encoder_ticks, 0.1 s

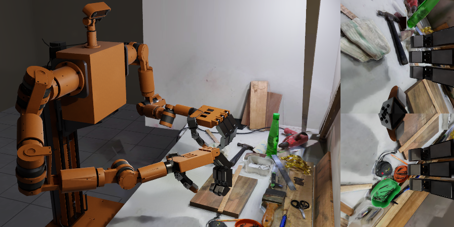R joints 152 -41 -165 -93 -110 12 162, 616 -269 128, 13 -11 -99, -98 15 -15, 44, tips -133 -53 131, -142 -102 131, -120 -130 129, -98 -156 116. L joints -90 -78 -56 108 -129 18 -45, 540 159 102, -2 12 -99, 90 44 4, 42, tips -133 61 127, -137 109 126, -112 135 125, -88 160 115. Torso joints 527. Base. Camera 926 -1446 861, -33 88 -34, 94 35 0
3782,1577,169,993,792,2182,3892,44,-133,-53,131,-142,-102,131,-120,-130,129,-98,-156,116,1023,1164,1407,3277,579,2250,1535,42,-133,61,127,-137,109,126,-112,135,125,-88,160,115,527,0,0,2048

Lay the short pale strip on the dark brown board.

3782,1577,169,993,792,2182,3892,43,-132,-52,132,-141,-101,131,-119,-130,129,-98,-156,116,1091,1223,1345,3357,577,2262,1510,41,-133,62,127,-137,109,126,-112,135,125,-88,160,115,527,0,0,2048
